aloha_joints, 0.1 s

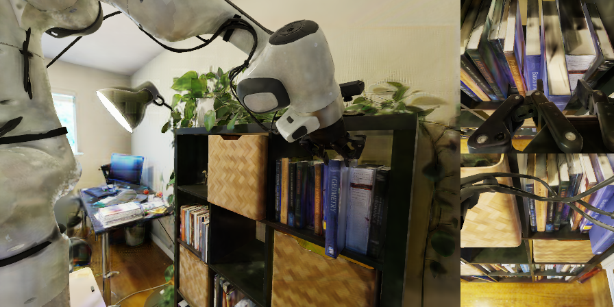R joints -24 -8 -8 -129 65 155 95, 556 -322 604, 78 -2 -63, -3 -100 0, 46. Camera 16 -450 653, 72 69 -7, 69 -73 2
[-0.427, -0.141, -0.148, -2.257, 1.139, 2.701, 1.657, 0.53]

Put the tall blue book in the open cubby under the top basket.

[-0.425, -0.124, -0.148, -2.269, 1.143, 2.701, 1.643, 0.53]
